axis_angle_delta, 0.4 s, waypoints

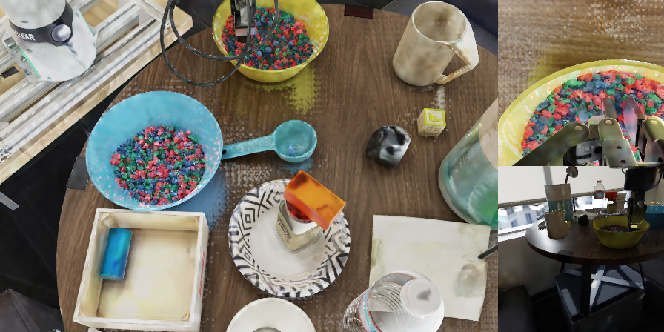R 411 142 47, 0 1 -100, -70 72 0, 15. Camera 742 -225 567, -29 34 -89, 76 65 0

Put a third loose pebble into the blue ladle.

position: -0.1 0.0 0.1; rotation: -0.79 0.60 -0.17 0.4; gripper: 0.0
